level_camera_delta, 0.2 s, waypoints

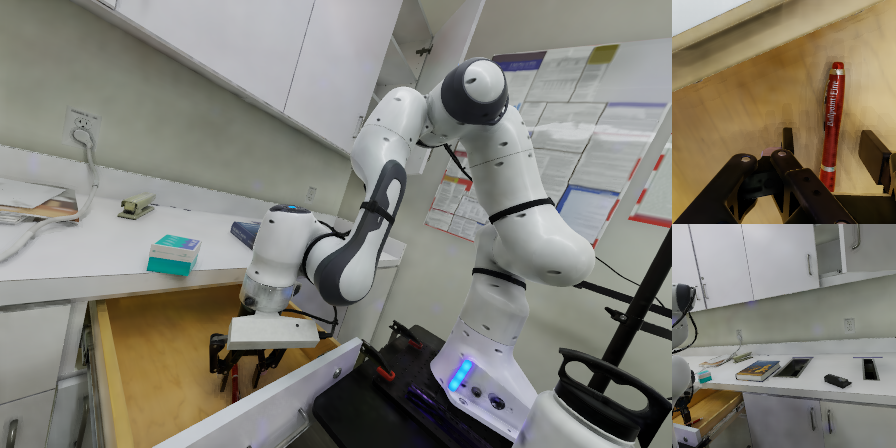R -65 388 385, 1 100 -2, -90 0 -43, 53. Camera 250, 4 12 99, 95 -31 0

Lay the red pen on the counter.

R495509500502501501483
